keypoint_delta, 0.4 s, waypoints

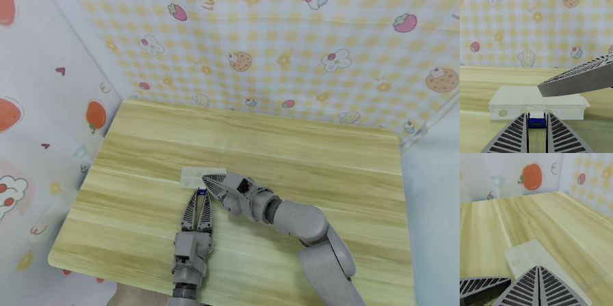R -113 663 223, -72 49 48, 55 -1 84, 0. L -132 693 181, 6 23 97, 100 0 -7, 24. Camera 707, -6 91 42, 100 7 0

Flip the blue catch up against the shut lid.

R502506498501502499502502499 L500500500491500501509500500
